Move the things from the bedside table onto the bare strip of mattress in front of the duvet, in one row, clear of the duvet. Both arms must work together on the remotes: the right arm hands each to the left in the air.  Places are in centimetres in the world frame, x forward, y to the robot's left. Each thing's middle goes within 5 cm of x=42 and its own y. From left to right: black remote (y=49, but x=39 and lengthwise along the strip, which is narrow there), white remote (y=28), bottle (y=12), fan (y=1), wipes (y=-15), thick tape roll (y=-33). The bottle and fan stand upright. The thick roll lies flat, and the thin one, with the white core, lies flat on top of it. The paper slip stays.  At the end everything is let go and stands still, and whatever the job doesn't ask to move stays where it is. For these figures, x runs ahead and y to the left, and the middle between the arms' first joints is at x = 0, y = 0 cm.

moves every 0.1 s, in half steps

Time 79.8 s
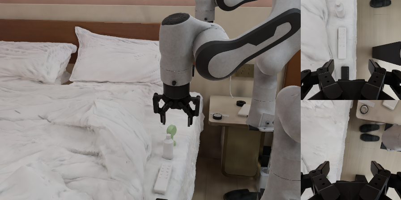C520 R561580618507600504600493496080e676514613 L518601475505596526598500481068e632509450

hold
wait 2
R492506512500506500500e491496498
R475520546498520500500e471486496
R452546597496540499500e438470497
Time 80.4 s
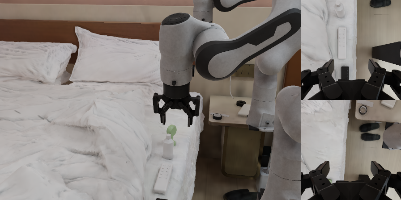C520 R558583624507600502598493484080e672513613 L518601475505596526598500481068e632509450

R443574652496560499500e405460507
R453600695498574498500e385458519
R486620726500584498500e379466537
R532642749501594496500e376474560
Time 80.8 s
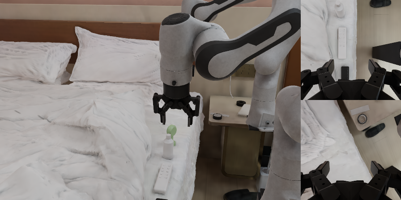C520 R554605667509600495572491431080e650506618 L518601475505596526598500481068e632509450

R585660756503598495500e382486585
R638668738507598492500e396500605
R686668705508598488500e419514616
R720660661509592486500e441526624
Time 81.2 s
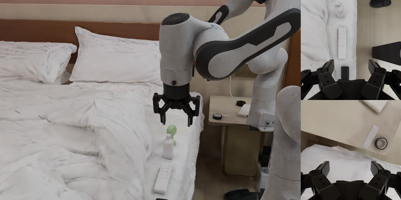C520 R588641715511599491503491400080e630506640 L518601475505596526598500481068e632509450

R730646613509582484500e465534620
R719624564509570484500e487538607
R689598530507556486500e503536589
R641568510506540489500e506530562
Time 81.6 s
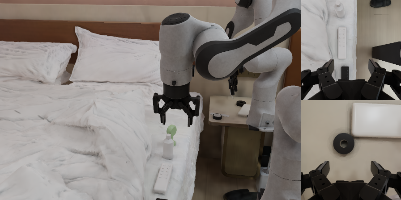C520 R633665727517598489454498411080e627513661 L518601475505596526598500481068e632509450

R576538500503524493500e503518534
R521512502502508498500e500506510
R497500503
R496498501
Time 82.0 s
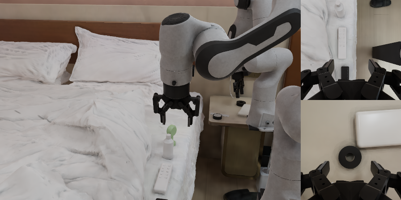C520 R639669727518598489448500414080e628515665 L518601475505596526598500481068e632509450

hold
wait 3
R503520497
R507536496
R508544498
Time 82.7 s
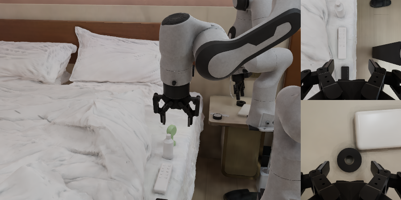C520 R640673726519598489448500414080e627517667 L518601475505596526598500481068e632509450

R504534501
R501516504
R500514502
R502516502
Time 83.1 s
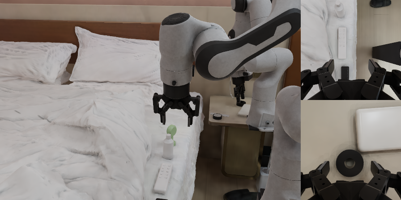C520 R641677726519598489448500414080e626520671 L518601475505596526598500481068e632509450

R502520502
R502518502
R500516502
R500516500
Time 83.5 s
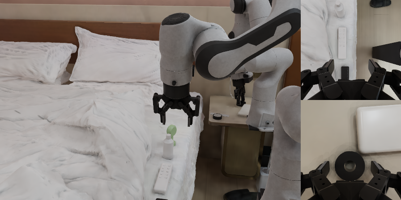C520 R641680726519598489448500414080e625521673 L518601475505596526598500481068e632509450

R500512502
R500506502500500502460
R499500504500500502460
R498500502500500502460
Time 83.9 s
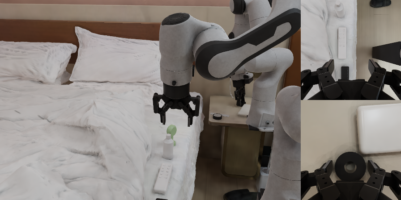C520 R642681726518598489448500414064e625522674 L518601475505596526598500481068e632509450

R498500500500500500460
R498502500500500500460
R498502500500500500460
R500502500500500500460
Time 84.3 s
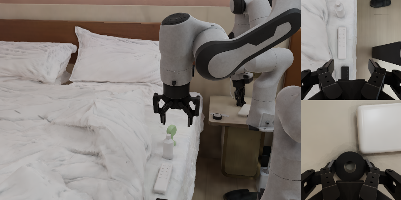C520 R641681726518598489448500415055e625521673 L518601475505596526598500481068e632509450

R495474497500498500460
R490446494500496500490
R465420471500484500490
R444418449498474502490
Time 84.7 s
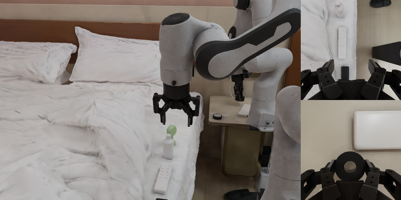C520 R636669723518598490456499410055e628515663 L518601475505596526598500481068e632509450

R430428435498470502490
R436428442500470500490
R439426448500470500490
R434426443500470500490
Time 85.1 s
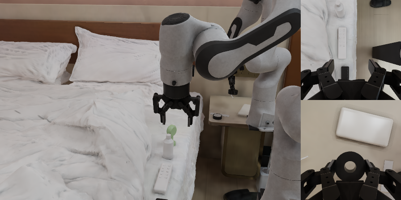C520 R621655711519598494478498402055e635506642 L518601475505596526598500481068e632509450

R434428441500470502490
R436428442500470502490
R437428444498470502490
R433428445498470500490
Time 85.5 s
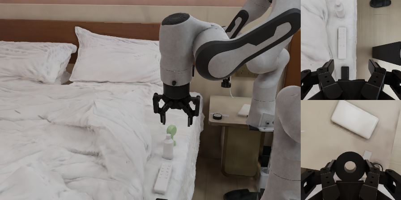C520 R607640699518598499502498400055e646504623 L518601475505596526598500481068e632509450

R432428443498470500490
R434428443498470500490
R436428442498470502490
R435428445498470502490
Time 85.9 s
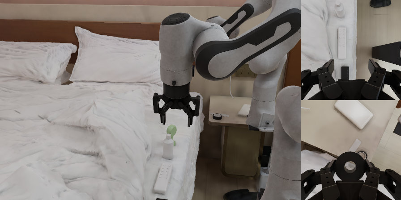C520 R592625687517599502526498403055e656507612 L518601475505596526598500481068e632509450

R435428445498470502490
R433428445498470500490
R433428445500470500490
R435428445500470500490
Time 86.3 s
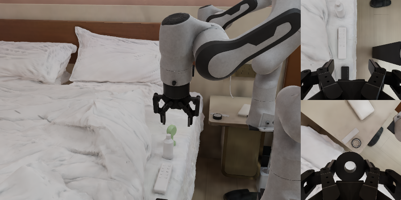C520 R577610676515599505548498412055e663509609 L518601475505596526598500481068e632509450

R467458470498484500490
R494488493
R508508508
R501502504
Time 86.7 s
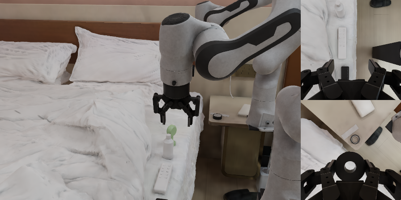C520 R574607673514599504552496414055e663509610 L518601475505596526598500481068e632509450

hold
hold
hold
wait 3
R494506501502496500490e497498503
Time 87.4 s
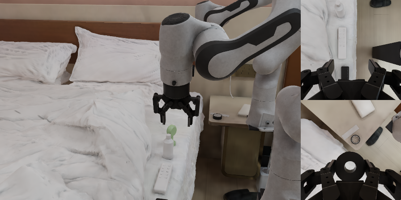C520 R574606673514599505552497415055e662509610 L518601475505596526598500481068e632509450

R474524502506488499490e478490519
R445548500509478496490e447478538
R419574493511468495490e414472556
R402592483511458495490e392474561
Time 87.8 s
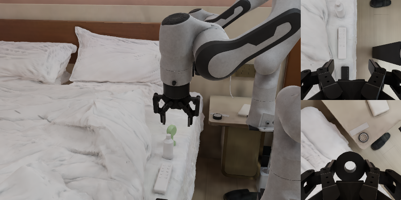C520 R562617672515598515568501427055e651506617 L518601475505596526598500481068e632509450

R395604462509452496490e380482559
R398614438505448497490e370494551
R409618420502448500490e371506539
R429614409498452500490e383516526
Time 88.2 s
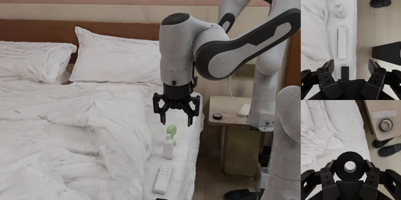C520 R543642657510597523591501458055e626505627 L518601475505596526598500481068e632509450

R449600409494458501490e399520516
R465576426494468501490e422520509
R482544457496482501490e456514504
R493514485e484506500
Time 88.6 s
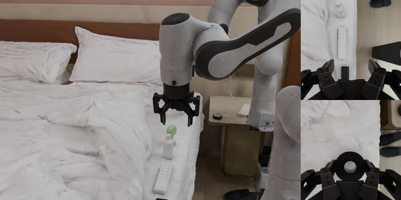C520 R537655644505598521597500477055e612508629 L518601475505596526598500481068e632509450

hold
hold
hold
hold
R500514500
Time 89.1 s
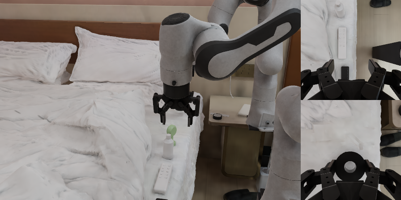C520 R537655644505598521597500477055e611508629 L518601475505596526598500481068e632509450

R500524500
R498528500
R496520501
R496512501
